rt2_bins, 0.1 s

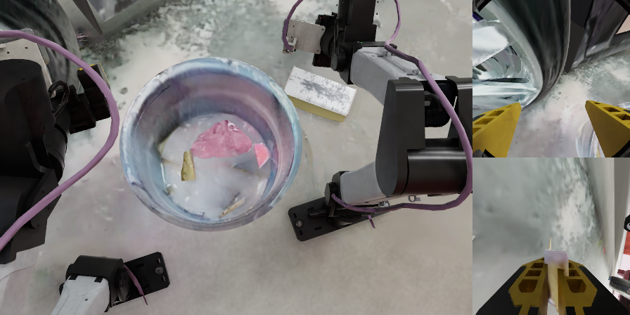R 361 -313 57, 68 -6 -73, 67 -34 66, 7. L 273 168 296, 82 -2 -57, -2 -100 1, 94. Camera -34 6 796, 25 -9 -96, -31 -95 1

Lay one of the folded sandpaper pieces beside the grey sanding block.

0 129 128 126 128 128 128 255 128 128 128 128 128 128 0
